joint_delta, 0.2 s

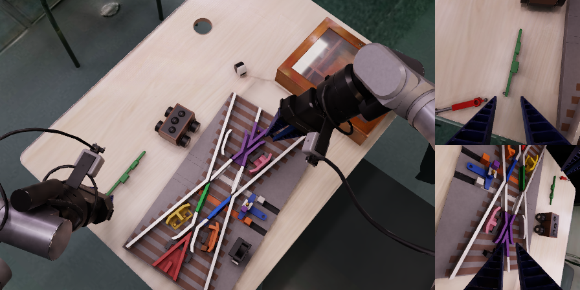R joints -41 -65 41 -56 60 -68 -69, 416 -325 105, 11 63 -77, 61 57 55, 20. L joints -78 38 -94 -67 92 30 96, 495 45 50, 29 -40 -87, -81 -59 0, 38. Camera 169 -56 1024, 29 -16 -94, -48 -88 0

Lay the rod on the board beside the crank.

L507490510521520506528477
